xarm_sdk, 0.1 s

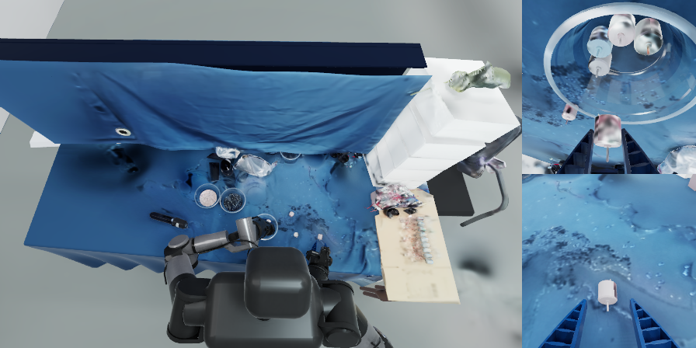R 236 -287 60, 83 -25 -50, -29 -96 0, 39. L 338 -24 103, 33 -33 -88, 47 87 -15, 24. Camera 72 7 1363, 38 1 -92, 1 -100 0
right.set_servo_cartesian([236.3, -287.0, 59.9, -179.5, -59.7, -17.5])
right.set_gripper_position(329)
left.set_servo_cartesian([338.3, -24.1, 103.0, -170.5, 26.2, 156.0])
left.set_gripper_position(199)

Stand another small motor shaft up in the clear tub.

right.set_gripper_position(336)
left.set_servo_cartesian([341.6, -25.6, 105.7, -172.6, 27.2, 153.0])
left.set_gripper_position(107)
